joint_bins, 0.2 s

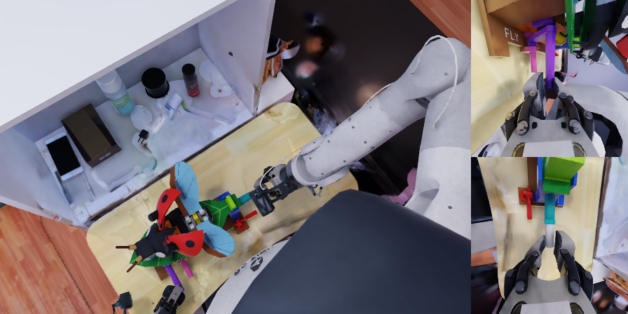R joints 5 -40 -68 -115 -46 9 8, 284 -158 91, 23 49 -84, 97 -5 24, 16. L joints 55 -42 40 -77 -13 -54 38, 195 179 68, 45 -85 -29, -2 -33 95, 17. Camera 131 39 1150, 25 -17 -95, -57 -82 0

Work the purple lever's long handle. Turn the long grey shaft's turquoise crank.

127 128 128 128 128 128 128 29 128 128 128 128 128 128 128 24
